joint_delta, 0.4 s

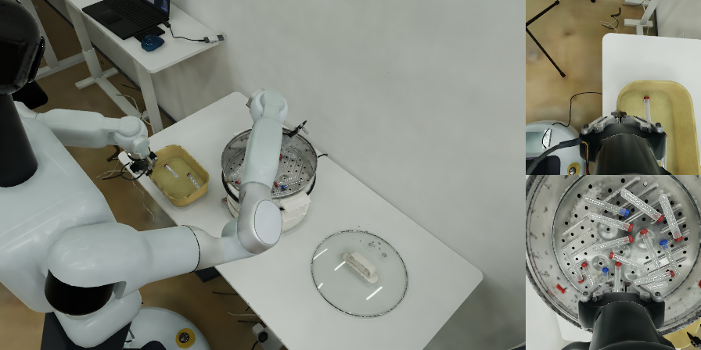R joints 0 84 -25 59 154 40 79, 601 71 163, 11 28 -96, -99 3 -11, 23. L joints 54 -32 6 -115 -127 -43 -83, 335 350 47, 15 25 -96, 99 -2 15, 4. Camera 6 -626 1153, 43 49 -76, 75 -67 0

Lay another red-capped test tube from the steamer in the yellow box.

R485510518490477489499490 L500500500500500500500496
